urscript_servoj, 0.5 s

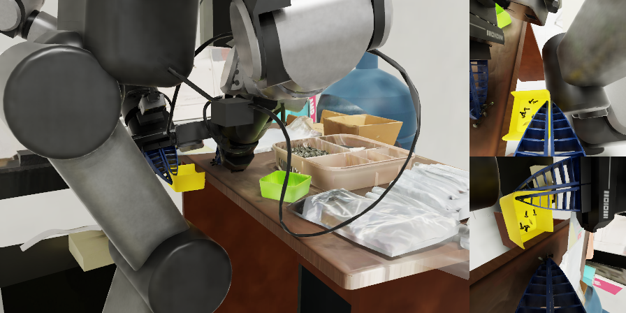R joints -7 -36 62 -113 150 -28 -22, 166 79 10, 16 77 -61, 13 60 79, 0. L joints 28 41 -23 -113 -101 -54 19, 67 95 -17, -2 -77 -64, -99 13 -11, 2. Camera -297 -723 267, 51 82 -26, 85 -53 0
servoj([-0.1185, -0.6366, 1.0773, -1.9657, 2.6185, -0.4876, -0.3909]) # right
rq_move(255) # right
servoj([0.4919, 0.7235, -0.4017, -1.9637, -1.7610, -0.9383, 0.3327]) # left
rq_move(249) # left

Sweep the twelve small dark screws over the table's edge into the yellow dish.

servoj([-0.1050, -0.6471, 1.1481, -1.9940, 2.6448, -0.4932, -0.4261]) # right
servoj([0.4919, 0.7227, -0.4028, -1.9626, -1.7612, -0.9383, 0.3318]) # left
rq_move(255) # left
